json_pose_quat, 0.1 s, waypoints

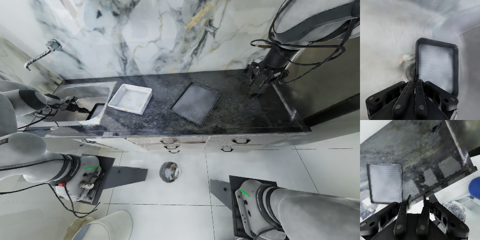R 475 -418 281, 0 0 -100, -39 -92 0, 40. L 472 925 -172, 17 -43 -89, 0 -90 44, 3. Camera 61 -130 659, 45 12 -89, 13 -99 -7
{"right": {"position": [0.475, -0.418, 0.281], "rotation": [0.001, 0.980, -0.200, -0.001], "gripper": 0.040}, "left": {"position": [0.472, 0.925, -0.172], "rotation": [0.223, 0.971, 0.020, 0.084], "gripper": 0.003}}

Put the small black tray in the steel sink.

{"right": {"rotation": [0.000, 0.979, -0.201, -0.003]}, "left": {"position": [0.481, 0.928, -0.169], "rotation": [0.220, 0.972, 0.016, 0.086], "gripper": 0.000}}
